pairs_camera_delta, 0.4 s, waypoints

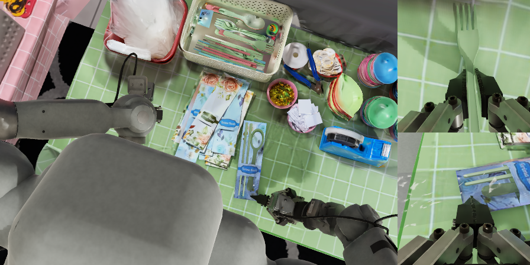R 140 166 1478, -70 -15 70, 34 -93 14, 0. L -133 -48 1509, 1 -2 100, 100 6 -1, 9. Camera 1495, 0 -15 -99

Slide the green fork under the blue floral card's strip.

R: position x=+0 y=+0 z=+0 rotation rx=-0.3 ry=+0.2 rz=+0.0 | L: position x=+1 y=+0 z=-5 rotation rx=-0.3 ry=+0.0 rz=+0.0 grip=-9
